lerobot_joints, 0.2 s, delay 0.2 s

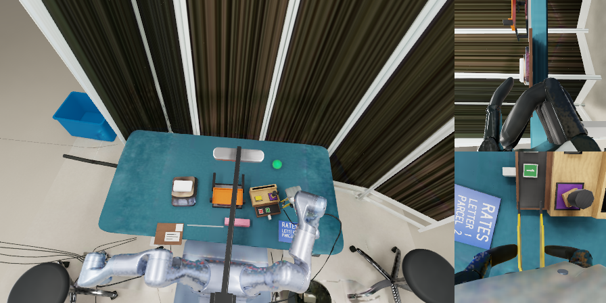R joints 83 -67 -47 -113 -31 75 -8, 407 -323 128, -2 8 -100, 97 26 0, 33, tips -10 93 119, -24 122 145, -25 78 85, -39 80 71, -56 81 63. L joints 3 -75 -4 -63 -20 -45 -5, 123 345 4, 90 -43 -1, -1 0 -100, 47, tips 35 87 128, 54 129 142, 40 78 77, 54 79 64, 69 81 54. Camera -84 1 1346, 54 3 -84, 8 -100 2
{"right_j1.pos": 82.8, "right_j2.pos": -67.0, "right_j3.pos": -47.1, "right_j4.pos": -113.3, "right_j5.pos": -30.6, "right_j6.pos": 74.7, "right_j7.pos": -8.4, "right_grip.pos": 32, "right_thumb_x.pos": -10.1, "right_thumb_y.pos": 93.1, "right_thumb_z.pos": 119.4, "right_index_x.pos": -24.0, "right_index_y.pos": 121.7, "right_index_z.pos": 144.9, "right_middle_x.pos": -24.5, "right_middle_y.pos": 77.9, "right_middle_z.pos": 84.7, "right_ring_x.pos": -38.9, "right_ring_y.pos": 79.7, "right_ring_z.pos": 70.7, "right_little_x.pos": -56.4, "right_little_y.pos": 80.7, "right_little_z.pos": 63.1, "left_j1.pos": 2.8, "left_j2.pos": -74.5, "left_j3.pos": -3.6, "left_j4.pos": -62.9, "left_j5.pos": -20.4, "left_j6.pos": -44.6, "left_j7.pos": -5.4, "left_grip.pos": 45, "left_thumb_x.pos": 34.7, "left_thumb_y.pos": 86.8, "left_thumb_z.pos": 127.9, "left_index_x.pos": 54.2, "left_index_y.pos": 129.2, "left_index_z.pos": 141.8, "left_middle_x.pos": 39.9, "left_middle_y.pos": 78.2, "left_middle_z.pos": 77.0, "left_ring_x.pos": 54.0, "left_ring_y.pos": 78.9, "left_ring_z.pos": 64.4, "left_little_x.pos": 69.2, "left_little_y.pos": 81.1, "left_little_z.pos": 53.8}

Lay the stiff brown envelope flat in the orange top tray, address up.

{"right_j1.pos": 82.8, "right_j2.pos": -67.0, "right_j3.pos": -47.1, "right_j4.pos": -113.3, "right_j5.pos": -30.6, "right_j6.pos": 74.7, "right_j7.pos": -8.4, "right_grip.pos": 30, "right_thumb_x.pos": -9.9, "right_thumb_y.pos": 93.3, "right_thumb_z.pos": 119.0, "right_index_x.pos": -24.0, "right_index_y.pos": 122.1, "right_index_z.pos": 145.0, "right_middle_x.pos": -24.5, "right_middle_y.pos": 77.9, "right_middle_z.pos": 84.7, "right_ring_x.pos": -38.9, "right_ring_y.pos": 79.7, "right_ring_z.pos": 70.7, "right_little_x.pos": -56.4, "right_little_y.pos": 80.7, "right_little_z.pos": 63.1, "left_j1.pos": -0.6, "left_j2.pos": -73.9, "left_j3.pos": -4.1, "left_j4.pos": -67.1, "left_j5.pos": -21.2, "left_j6.pos": -40.2, "left_j7.pos": -6.9, "left_grip.pos": 42, "left_thumb_x.pos": 35.1, "left_thumb_y.pos": 85.9, "left_thumb_z.pos": 128.7, "left_index_x.pos": 54.2, "left_index_y.pos": 129.7, "left_index_z.pos": 141.9, "left_middle_x.pos": 39.9, "left_middle_y.pos": 78.2, "left_middle_z.pos": 77.0, "left_ring_x.pos": 54.0, "left_ring_y.pos": 78.9, "left_ring_z.pos": 64.4, "left_little_x.pos": 69.2, "left_little_y.pos": 81.1, "left_little_z.pos": 53.8}
